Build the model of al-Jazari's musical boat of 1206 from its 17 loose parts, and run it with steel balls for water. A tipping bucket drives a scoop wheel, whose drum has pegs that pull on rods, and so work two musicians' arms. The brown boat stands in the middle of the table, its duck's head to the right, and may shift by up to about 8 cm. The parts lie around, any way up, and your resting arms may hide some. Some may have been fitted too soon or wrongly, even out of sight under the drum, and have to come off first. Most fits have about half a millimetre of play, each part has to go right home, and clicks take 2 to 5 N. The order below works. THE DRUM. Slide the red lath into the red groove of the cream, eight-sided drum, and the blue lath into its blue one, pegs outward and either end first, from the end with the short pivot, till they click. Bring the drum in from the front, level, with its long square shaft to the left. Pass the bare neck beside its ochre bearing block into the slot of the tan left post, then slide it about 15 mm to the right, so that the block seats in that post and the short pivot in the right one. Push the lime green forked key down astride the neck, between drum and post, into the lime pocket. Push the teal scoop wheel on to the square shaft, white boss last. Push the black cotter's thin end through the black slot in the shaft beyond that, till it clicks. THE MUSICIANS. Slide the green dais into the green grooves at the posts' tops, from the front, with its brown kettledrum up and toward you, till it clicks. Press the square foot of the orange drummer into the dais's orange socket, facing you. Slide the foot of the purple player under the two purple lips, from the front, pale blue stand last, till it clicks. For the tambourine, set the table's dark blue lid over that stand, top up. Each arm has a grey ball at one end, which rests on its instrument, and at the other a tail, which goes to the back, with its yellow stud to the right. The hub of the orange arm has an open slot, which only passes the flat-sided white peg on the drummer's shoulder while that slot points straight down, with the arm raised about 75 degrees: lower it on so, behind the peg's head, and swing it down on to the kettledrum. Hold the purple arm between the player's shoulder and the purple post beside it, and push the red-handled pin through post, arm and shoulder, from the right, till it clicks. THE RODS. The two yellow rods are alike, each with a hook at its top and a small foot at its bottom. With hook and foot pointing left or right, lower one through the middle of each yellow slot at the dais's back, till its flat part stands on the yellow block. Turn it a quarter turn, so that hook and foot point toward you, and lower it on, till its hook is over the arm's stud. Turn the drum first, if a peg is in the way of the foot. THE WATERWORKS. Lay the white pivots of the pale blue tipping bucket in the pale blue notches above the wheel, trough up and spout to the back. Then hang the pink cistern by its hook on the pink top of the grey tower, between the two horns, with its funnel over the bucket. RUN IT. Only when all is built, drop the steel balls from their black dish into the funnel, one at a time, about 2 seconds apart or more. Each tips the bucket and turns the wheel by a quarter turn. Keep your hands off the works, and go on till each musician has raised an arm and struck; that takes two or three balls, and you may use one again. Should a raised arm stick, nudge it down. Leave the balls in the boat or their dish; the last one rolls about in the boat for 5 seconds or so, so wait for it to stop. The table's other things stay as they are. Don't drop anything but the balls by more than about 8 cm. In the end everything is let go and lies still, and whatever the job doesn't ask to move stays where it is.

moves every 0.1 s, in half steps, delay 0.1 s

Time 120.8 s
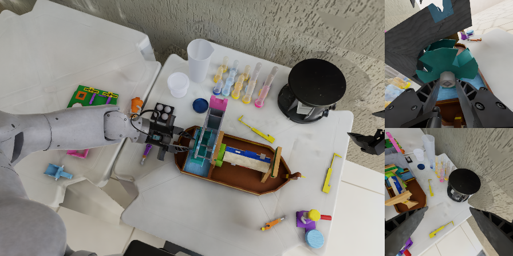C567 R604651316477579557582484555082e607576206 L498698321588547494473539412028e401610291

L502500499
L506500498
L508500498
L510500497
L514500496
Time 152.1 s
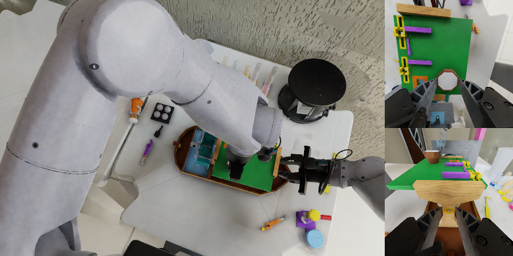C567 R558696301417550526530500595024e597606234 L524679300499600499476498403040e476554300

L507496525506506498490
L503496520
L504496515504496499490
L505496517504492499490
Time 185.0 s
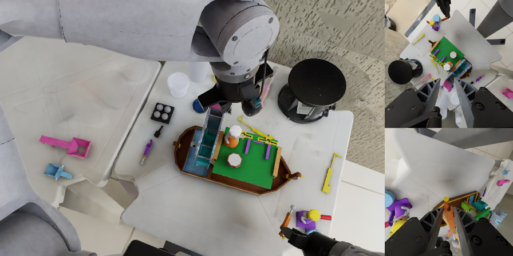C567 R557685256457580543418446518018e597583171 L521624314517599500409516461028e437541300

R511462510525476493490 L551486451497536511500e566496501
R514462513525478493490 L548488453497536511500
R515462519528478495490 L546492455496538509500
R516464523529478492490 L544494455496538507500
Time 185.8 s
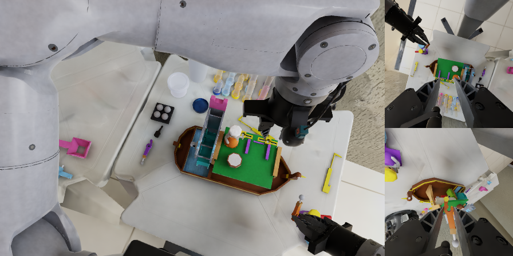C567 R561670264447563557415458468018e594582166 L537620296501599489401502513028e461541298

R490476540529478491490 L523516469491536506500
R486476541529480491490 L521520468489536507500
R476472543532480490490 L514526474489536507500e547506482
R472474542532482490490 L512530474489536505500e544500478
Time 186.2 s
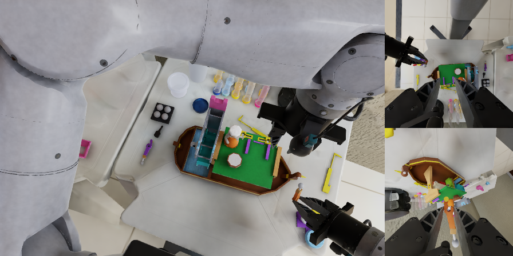C567 R560665272444555562418472451018e597582170 L540622291493599485407499535028e469543296

R463476539530482490490 L503536487491534506500
R457476534530482488490 L500540485489534505500
R450472530532480490490 L497530490493518504500
R448470524529480492490 L498512494e512490484
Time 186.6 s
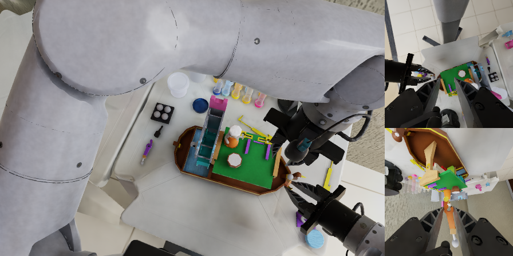C567 R553659281440544567424495435018e600583175 L541629287485597480420500560028e476545294

R464482513517488495490 Le511480479
R470482510515488496490 L499500504
R471480509517488495490
R471480509517488495490
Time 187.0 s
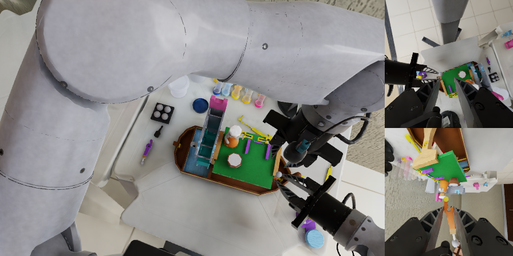C567 R547655284435536567431509429018e602584179 L541630286484597480420500560028e478544292

R477486506514490496490
R483486505512492497490 Le505490488
R487486505510492497490 Le507490488
R489488505510492499490
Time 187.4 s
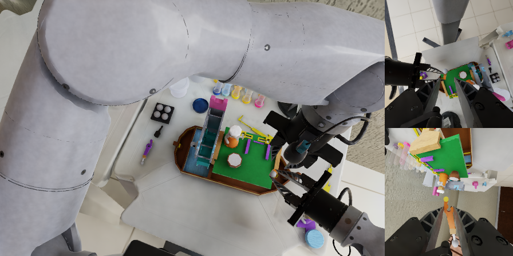C567 R544652285432532566435518426018e602584181 L541630286484596479420500561028e478543291

R491490504510494497490
R493492504508494498490
R490490503508494498490
R493492504508494498490
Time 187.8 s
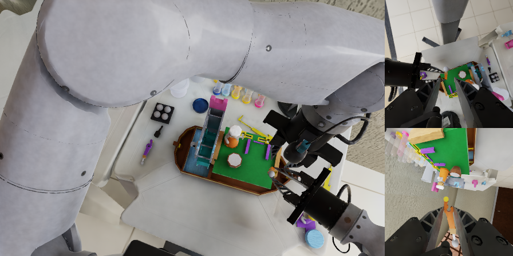C567 R543650286430529566438523425018e603584182 L541630286484597479420500560028e478543291

R495492503506496498490
R497496503
R496498501
hold
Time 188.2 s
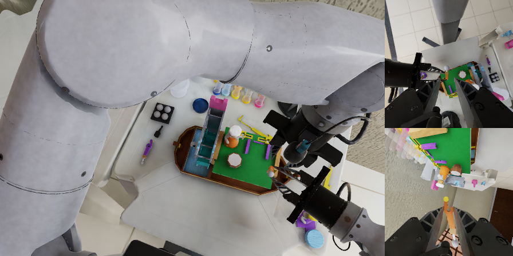C567 R542649286429527565440526424018e603585183 L541630286484597479420500560028e479543291

R496498501
R496498501
R496498501
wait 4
L497518497
L494532493
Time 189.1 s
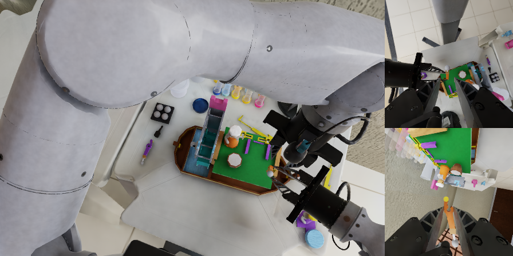C567 R542649287429527565441526424018e603585183 L542630286484597479420500560028e479543291

L491536490
L494522493
L495518495
L495518497
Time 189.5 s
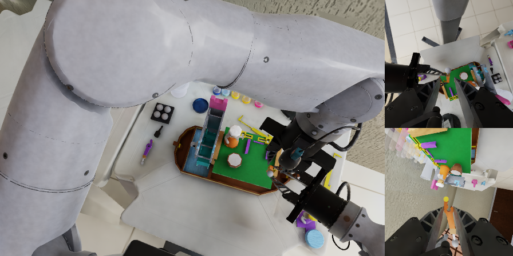C567 R542649287429527565441526424018e603585183 L541635285484597479420500561028e479544291

L495518495
L495512497
L495512497
L497512497
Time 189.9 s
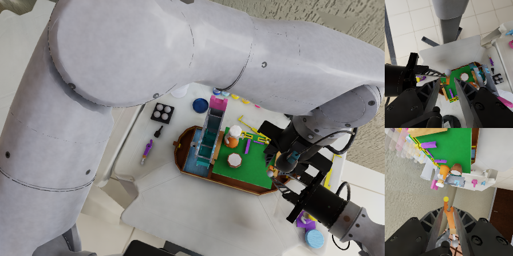C567 R542649287429527565441526424018e603585183 L540637285484597479420500561028e479545292

L497514497
L495514497
L495514497
L498508499501500502473
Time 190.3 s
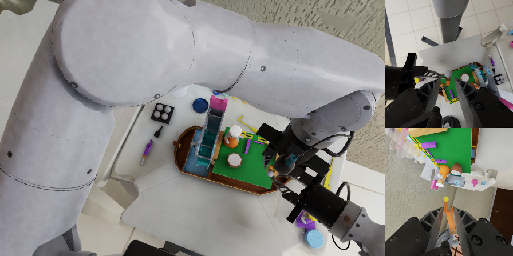C567 R542649287429527565441526424018e603585183 L540640284484597479420500561028e479545292

L498504499501500502473
L498502499500500500487e498508507
L499502498500500500493e498508509
L499502498498500501493
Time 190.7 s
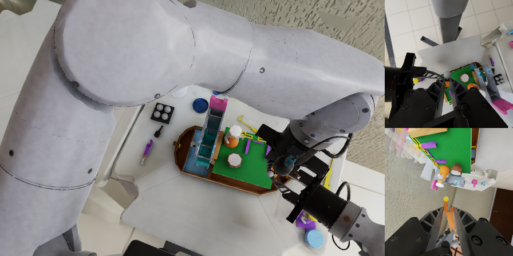C567 R542649287429527565441526424018e603585183 L540640284484597480421499561008e479546292

L499502498498500501493
hold
hold
hold
hold
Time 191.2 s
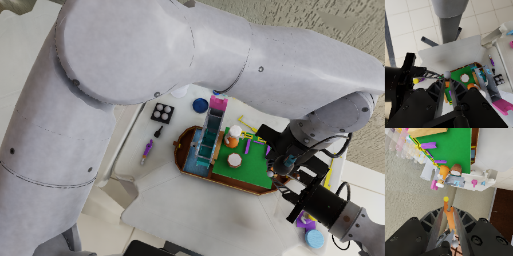C567 R542649287429527565441526424018e603585183 L540640284484596479421499561008e479546293

hold
R500500500500500500518
R499500498500500500518
R513496486500500500514
R528492474
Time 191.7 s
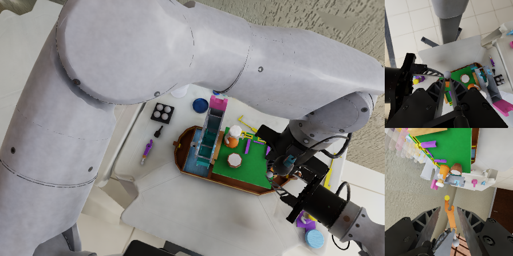C567 R542648286428527564441526424033e603584182 L539641284483596479421500561008e479547293

R540490471
R542492471
R537494476492506502500 L497508530502492499493
R531496484487508505500 L492518558502484499493
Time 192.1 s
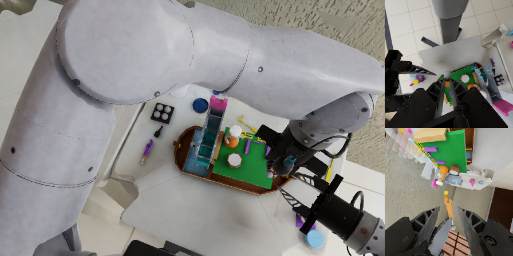C567 R547646280428527564441525423034e600583175 L539641284484596479420500560008e479547294

R522498488487508507500 L488520567500480500493
R516500490484510508540 L490520565500482500493
R516500490478510512540 L491520568500482500493
R514498490480510511534 L490518565500482500493
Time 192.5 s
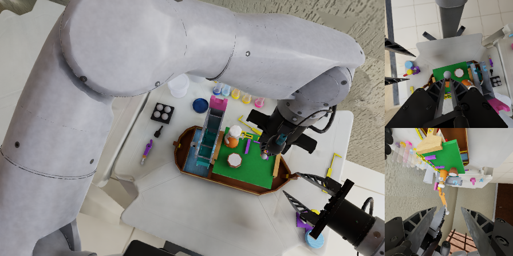C567 R551645279430529565436515425048e598582171 L538644295486597478414500552008e477550297

R516500492478512512515 L487522563500480500493
R516500492473512515506 L484528564500478500493
R513500495480508511500 L485524547498484501493
R514500496480510511500 L483528531498484501493
